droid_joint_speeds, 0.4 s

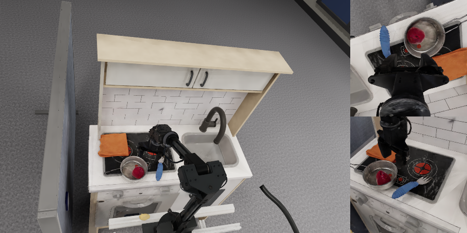R joints 6 -1 33 3 56 22, 260 45 160, -1 5 -100, 29 96 4, 46. Camera -208 243 943, 61 -31 -73, -18 -95 25

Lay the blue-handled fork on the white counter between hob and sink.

[-0.22, -0.14, 0.33, -0.07, -0.19, 0.00, 0.20]
